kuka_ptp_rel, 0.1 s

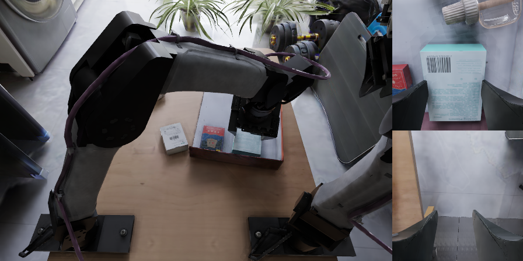R joints -36 89 83 -63 -14 -34, 273 -402 171, 40 0 -92, 0 -100 0, 44. L joints -60 122 93 -44 -18 -46, 246 -147 37, 41 -9 -91, -21 -98 1, 64. Camera -107 -14 547, 58 1 -82, 1 -100 0

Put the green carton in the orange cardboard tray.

R: GRIP(44.9)
L: PTP_REL {A1 -0.01, A2 -0.66, A3 2.74, A4 -2.93, A5 0.07, A6 -0.03}
L: GRIP(83.8)
